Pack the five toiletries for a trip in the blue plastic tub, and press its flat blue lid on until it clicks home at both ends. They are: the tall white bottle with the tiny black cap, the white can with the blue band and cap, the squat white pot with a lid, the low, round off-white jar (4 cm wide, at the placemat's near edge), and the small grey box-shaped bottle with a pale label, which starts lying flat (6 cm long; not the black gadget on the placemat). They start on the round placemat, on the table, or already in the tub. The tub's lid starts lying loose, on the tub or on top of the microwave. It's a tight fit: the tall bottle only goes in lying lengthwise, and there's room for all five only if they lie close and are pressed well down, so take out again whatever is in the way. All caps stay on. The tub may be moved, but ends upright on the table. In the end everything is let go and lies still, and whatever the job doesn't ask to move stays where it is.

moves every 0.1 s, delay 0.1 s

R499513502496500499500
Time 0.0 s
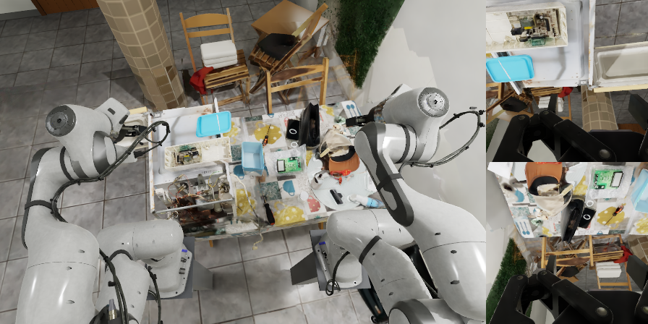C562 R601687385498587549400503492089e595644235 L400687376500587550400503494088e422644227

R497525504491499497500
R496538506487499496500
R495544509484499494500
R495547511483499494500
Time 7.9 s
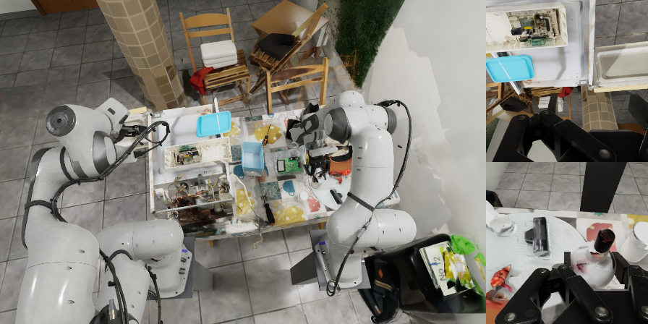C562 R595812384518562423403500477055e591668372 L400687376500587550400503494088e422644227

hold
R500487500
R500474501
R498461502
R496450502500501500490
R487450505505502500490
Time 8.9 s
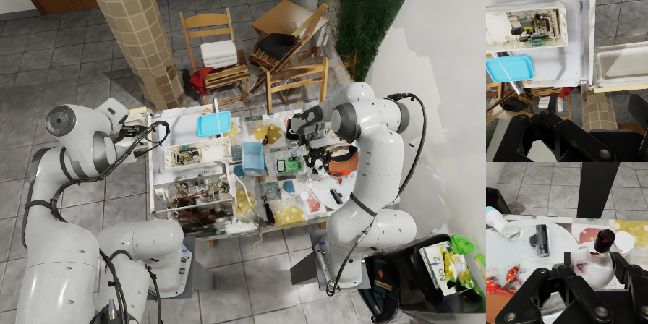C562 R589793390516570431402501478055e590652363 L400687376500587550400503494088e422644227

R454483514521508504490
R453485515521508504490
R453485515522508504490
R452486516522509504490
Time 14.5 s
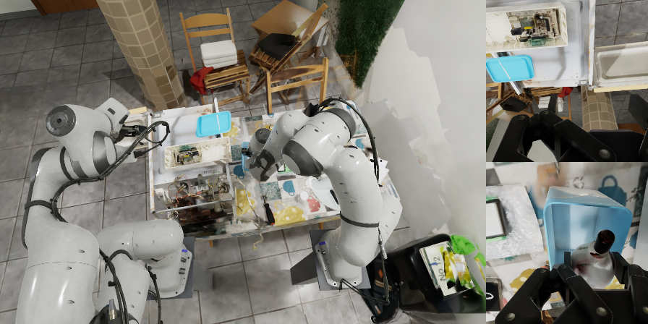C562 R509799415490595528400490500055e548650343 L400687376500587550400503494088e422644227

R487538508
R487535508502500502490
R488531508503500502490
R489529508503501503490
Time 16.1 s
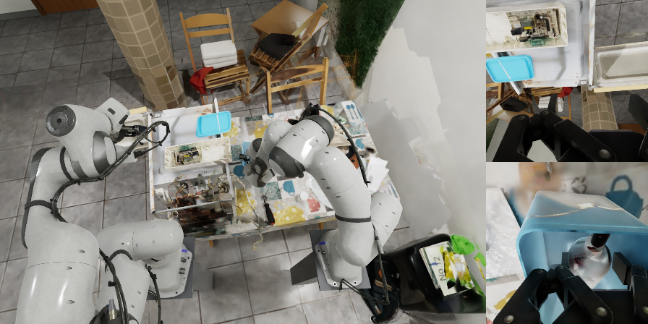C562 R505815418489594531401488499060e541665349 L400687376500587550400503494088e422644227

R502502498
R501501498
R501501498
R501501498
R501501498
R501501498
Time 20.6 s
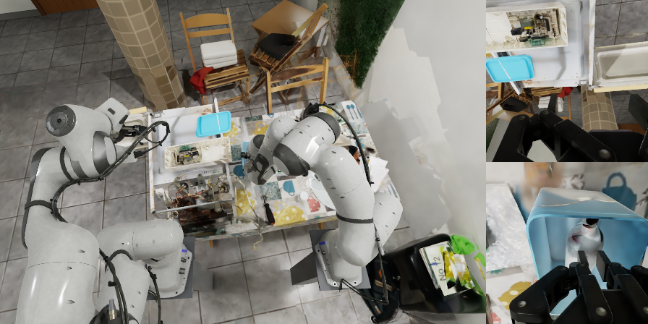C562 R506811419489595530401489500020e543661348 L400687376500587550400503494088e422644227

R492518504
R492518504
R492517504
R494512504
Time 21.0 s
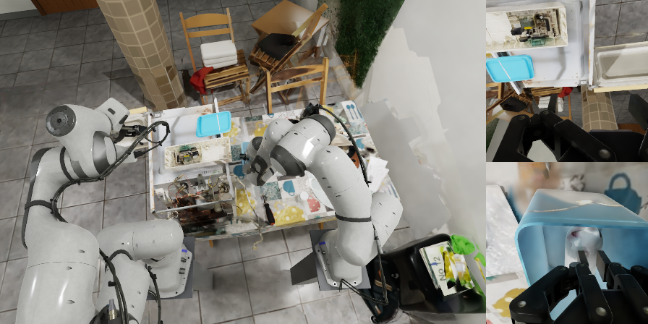C562 R504816419489595529401489499020e542665350 L400687376500587550400503494088e422644227

R495508503
R497507501
R498507500
R500499499
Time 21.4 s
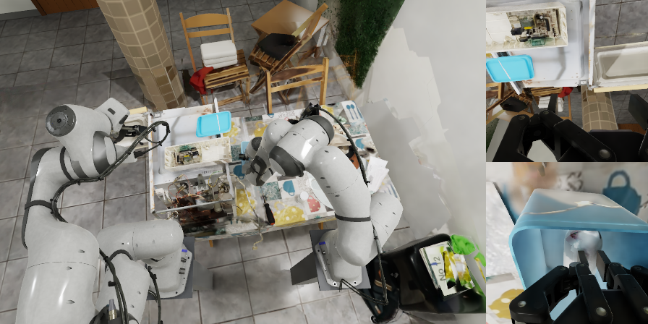C562 R504816420488595530401488498020e541666350 L400687376500587550400503494088e422644227

R502490498
R504481497
R506472496
R507472495
R508476494
R509482493
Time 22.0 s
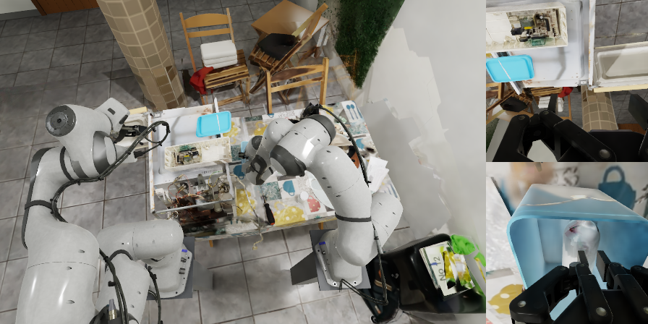C562 R503812421487594531401487498020e542664349 L400687376500587550400503494088e422644227

R509487492
R509489493
R508490493
R507490494
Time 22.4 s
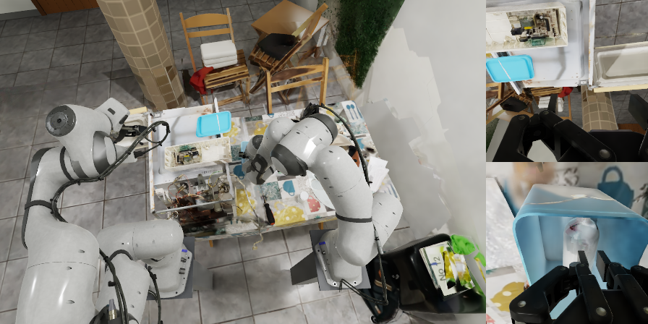C562 R504811420487594531401487499020e543662349 L400687376500587550400503494088e422644227

R505492496
R504494498
R502498499
hold
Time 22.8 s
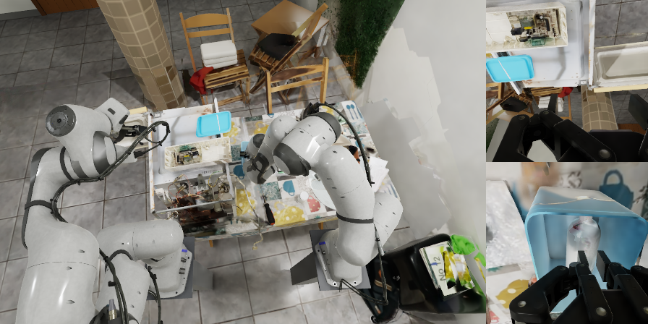C562 R505808419489595530401488499020e544659348 L400687376500587550400503494088e422644227

R499503500
R498503501
R498503501
R498503502
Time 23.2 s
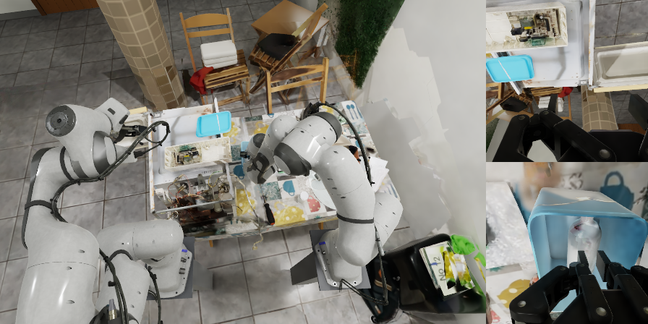C562 R505808418489595529401489499020e544659347 L400687376500587550400503494088e422644227

R499503502
R499503502
R499503502
R499503502
R499503502
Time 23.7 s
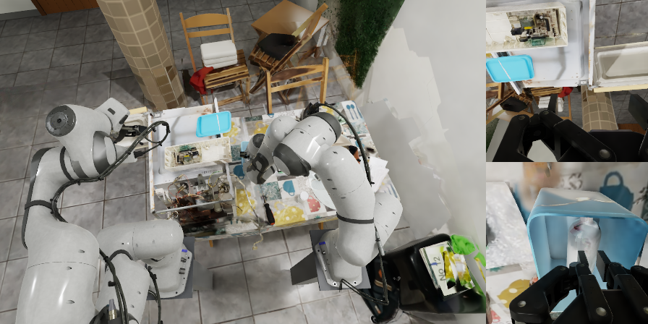C562 R505809418489595529401489499020e544659347 L400687376500587550400503494088e422644227

R498502503
R498501503
R498500502
hold
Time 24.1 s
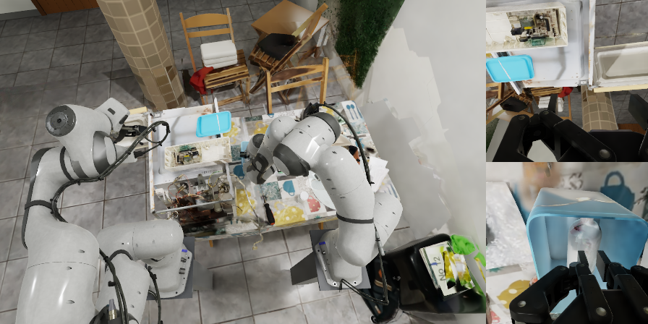C562 R505809419489595530401489499020e543659347 L400687376500587550400503494088e422644227

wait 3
R503488499500500502500
R506476498500500504500
R509462497499500507500
R512450494499500509500
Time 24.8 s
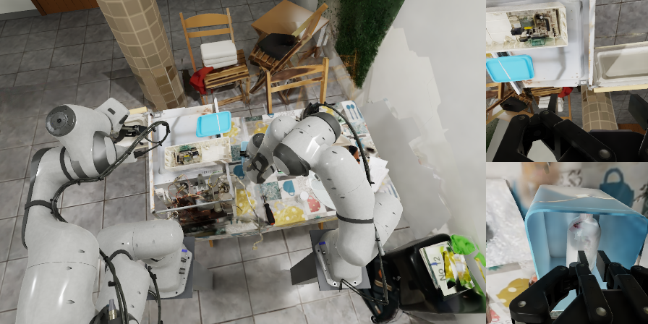C562 R505807420488595530401487500020e546657348 L400687376500587550400503494088e422644227

R518446489498498510500
R524445484498496509500
R533457478497492507500
R540468475498489505500
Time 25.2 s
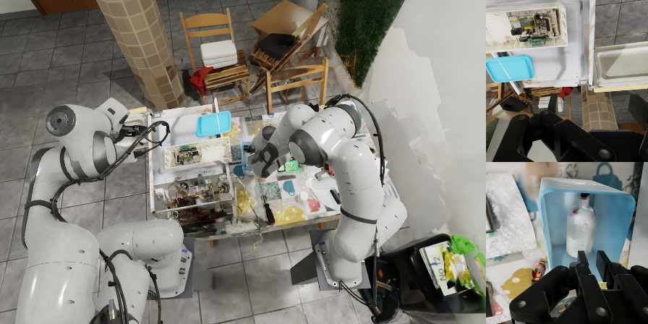C562 R511796420480594528402480499020e559649351 L400687376500587550400503494088e422644227

R544478472498487503500
R545484472499486503500
R543486472499486503500
R542486473499486503500
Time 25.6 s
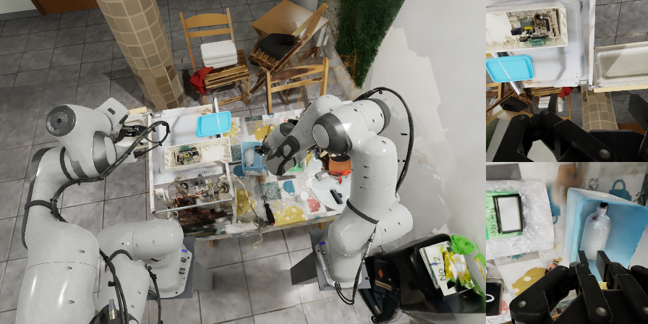C562 R523793415476594523403478490020e574644353 L400687376500587550400503494088e422644227

R542486474499486502500
R542485475500486502500
R542486474500486502500
R543486474499485501500
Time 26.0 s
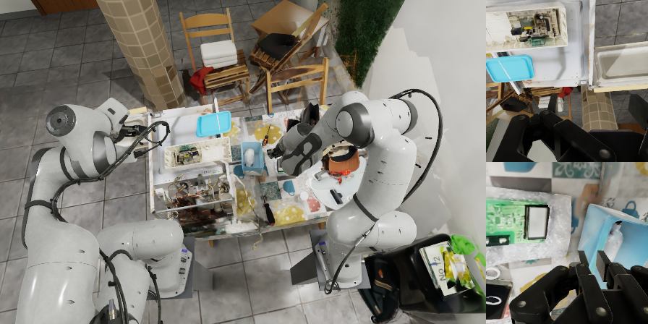C562 R537793410471594517406475477020e593642355 L400687376500587550400503494088e422644227

R543487474499485500500
R544487475499485500500
R543488476499486500500
R543490476499486500500
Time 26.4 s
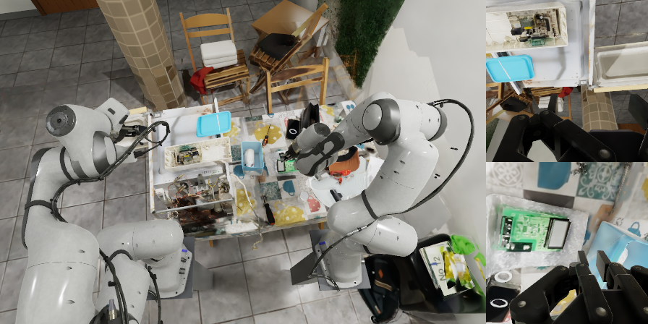C562 R549792405469594512409474467020e608642352 L400687376500587550400503494088e422644227

R542492476499486500500
R540494476499485500500
R539496477499485499500
R538497478499485499500
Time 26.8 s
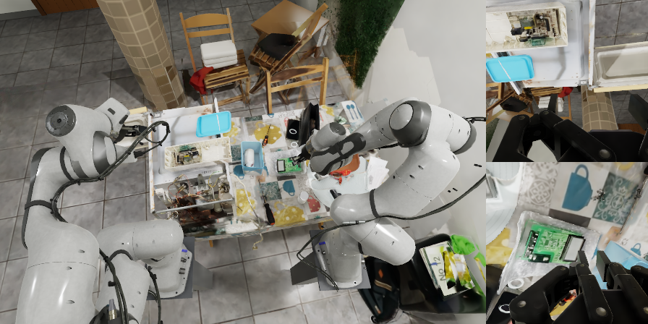C562 R565792399469595504414474456020e624641345 L400687376500587550400503494088e422644227

R538498479499486498500
R538499480499486498500
R539500480499486497500
R539501481499486496500
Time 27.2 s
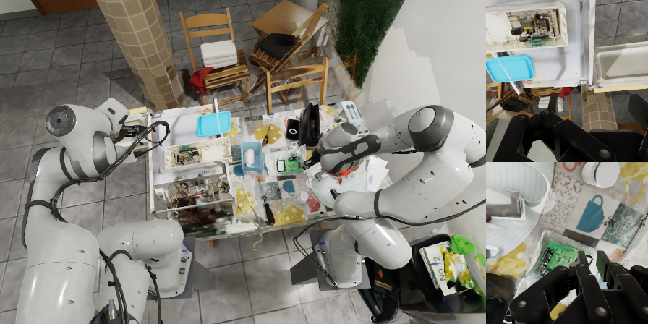C562 R578793393471596498420474446020e633641338 L400687376500587550400503494088e422644227

R540503481499486496540
R540503481499486495540
R541505482498486494538
R543506483498486493528
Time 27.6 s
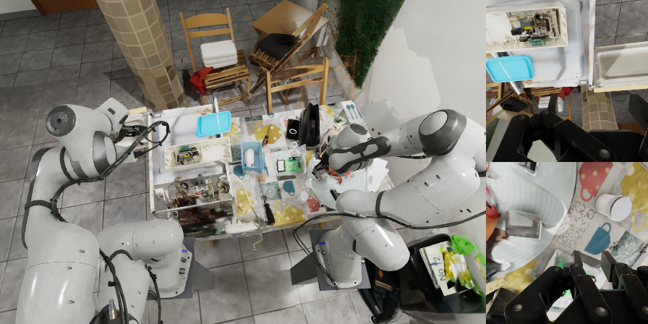C562 R590795388474596491426474438041e637641334 L400687376500587550400503494088e422644227

R546508484499487491519
R548508484499487490510
R549509484499487489500
R550509484498486488500
